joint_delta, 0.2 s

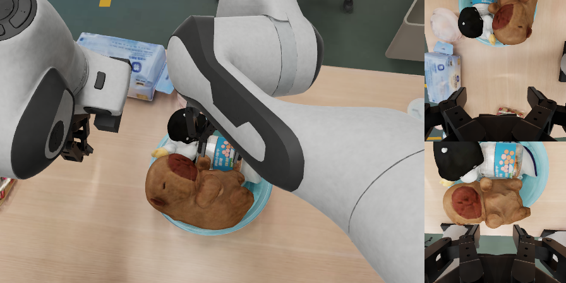R joints 25 5 7 -120 18 100 -21, 345 49 245, -50 5 -86, 1 -100 -7, 47. L joints -1 -41 1 -152 0 113 44, 336 250 321, 2 -1 -100, -100 -2 -2, 85. Camera 142 27 1020, 27 5 -96, 18 -98 0

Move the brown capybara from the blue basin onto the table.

R501499502487504514499501
